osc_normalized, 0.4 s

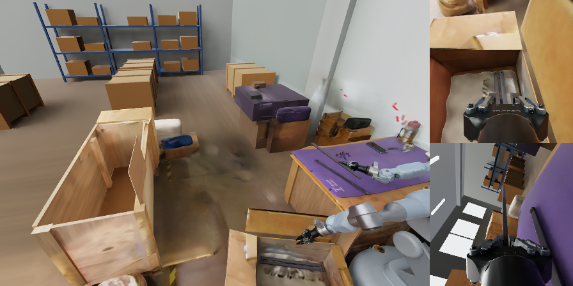R 604 117 743, 75 66 -6, 17 -28 -95, 11. L 248 636 406, 22 55 -81, 90 -44 -5, 29. Camera -421 1371 1718, 83 -18 -53, -22 -98 0

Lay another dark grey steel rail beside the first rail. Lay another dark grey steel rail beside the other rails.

[0.000, 0.000, 0.000, 0.000, 0.000, 0.000, 1.00, 0.203, -0.210, 0.624, -0.107, 0.027, -0.165, 0.43]
